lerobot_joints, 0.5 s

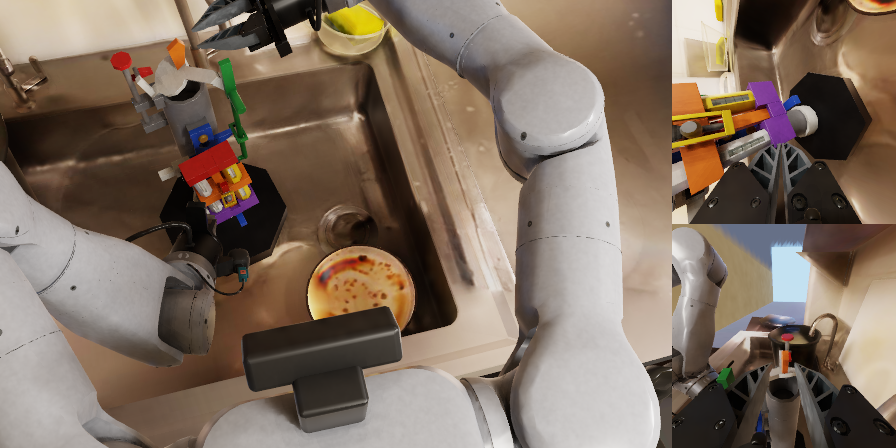R joints 4 -71 -16 -40 92 -4 77, 536 57 443, -12 97 -21, 99 13 0, 25. L joints -20 -69 72 -125 -65 29 59, 431 112 172, 82 -20 -54, -51 16 -84, 0. Camera -71 19 1115, 43 -9 -90, -21 -98 0
{"right_j1.pos": 3.9, "right_j2.pos": -71.0, "right_j3.pos": -16.3, "right_j4.pos": -40.0, "right_j5.pos": 92.0, "right_j6.pos": -3.9, "right_j7.pos": 76.7, "right_grip.pos": 30, "left_j1.pos": -20.3, "left_j2.pos": -69.1, "left_j3.pos": 72.3, "left_j4.pos": -124.9, "left_j5.pos": -65.1, "left_j6.pos": 28.8, "left_j7.pos": 59.2, "left_grip.pos": 0}

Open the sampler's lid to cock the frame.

{"right_j1.pos": 4.2, "right_j2.pos": -66.3, "right_j3.pos": -16.9, "right_j4.pos": -42.5, "right_j5.pos": 91.9, "right_j6.pos": -4.9, "right_j7.pos": 78.5, "right_grip.pos": 31, "left_j1.pos": -24.4, "left_j2.pos": -67.9, "left_j3.pos": 74.5, "left_j4.pos": -126.5, "left_j5.pos": -63.3, "left_j6.pos": 26.1, "left_j7.pos": 54.6, "left_grip.pos": 0}
